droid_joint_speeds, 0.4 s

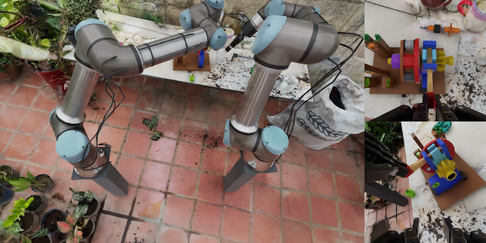R joints 71 -71 90 -81 -56 95, 558 -304 163, -19 65 -74, 79 -35 -51, 39. L joints 30 -52 57 -102 -78 122, 551 -174 183, 23 -1 -97, -2 -100 0, 11. Camera -341 3 944, 49 -4 -87, -4 -100 2

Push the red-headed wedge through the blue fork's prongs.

[0.00, 0.00, 0.00, 0.00, 0.00, 0.00, 0.54, 0.02, 0.04, -0.06, 0.02, 0.00, 0.02, 1.00]
